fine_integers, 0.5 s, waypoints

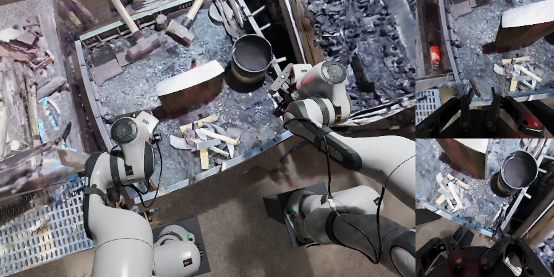R 432 -274 357, 12 7 -99, 59 -81 1, 90. L 415 286 343, 10 7 -99, 0 -100 -7, 52. Camera 198 92 1304, 18 -5 -98, -25 -97 0
43210,-27394,35659,-29523,-9638,-2037,8960,41506,28637,34269,-30723,22,-1487,5153

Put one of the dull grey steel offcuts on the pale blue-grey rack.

47830,-24322,29318,-28559,-13093,-26,8960,42997,19877,25604,-30119,-8637,-1920,5127
